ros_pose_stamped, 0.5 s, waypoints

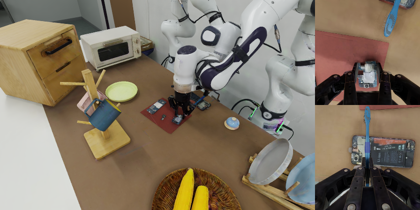R 253 136 63, 35 3 -94, 10 -99 0, 9. L 440 143 20, -1 -1 -100, -32 95 0, 42. Camera 898 574 638, -44 -60 -67, -80 59 0
right_pose: {position: {x: 0.2529, y: 0.1362, z: 0.0631}, orientation: {x: -0.983, y: -0.051, z: -0.177, w: 0.008}}
right_gripper: {position: 0.0087}
left_pose: {position: {x: 0.4397, y: 0.1430, z: 0.0199}, orientation: {x: 0.160, y: -0.987, z: 0.002, w: 0.005}}
left_gripper: {position: 0.0416}

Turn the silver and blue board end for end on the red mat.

right_pose: {position: {x: 0.2533, y: 0.1334, z: 0.0611}, orientation: {x: -0.983, y: -0.047, z: -0.178, w: 0.007}}
right_gripper: {position: 0.0000}
left_pose: {position: {x: 0.4429, y: 0.1506, z: 0.0139}, orientation: {x: 0.022, y: -1.000, z: -0.001, w: 0.002}}
left_gripper: {position: 0.0012}
